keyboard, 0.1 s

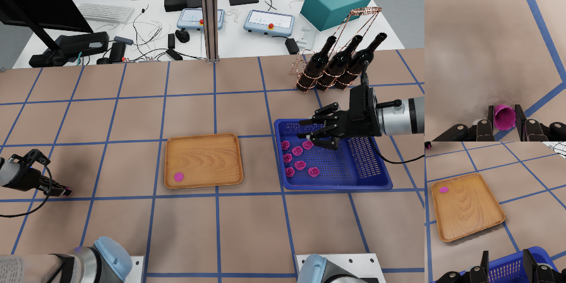R 251 486 252, -70 68 23, 32 0 95, 43. L -601 676 105, 26 96 -14, 83 -29 -47, 28. Camera 697, -4 91 41, 100 5 0

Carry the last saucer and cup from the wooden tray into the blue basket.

L> d1 r5 x9
